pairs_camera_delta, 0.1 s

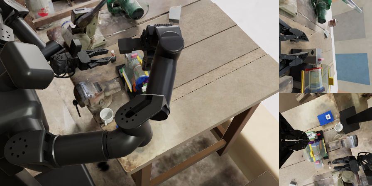R 25 -101 1173, -14 37 92, -16 -92 35, 0. L -153 -185 1425, 82 -24 52, 47 78 -40, 39. Camera 1211, 0 -55 -84

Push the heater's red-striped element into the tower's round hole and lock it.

R: position x=+0 y=+0 z=+0 | L: position x=-15 y=+11 z=+25 rotation rx=-0.3 ry=-0.5 rz=-7.5 grip=-1
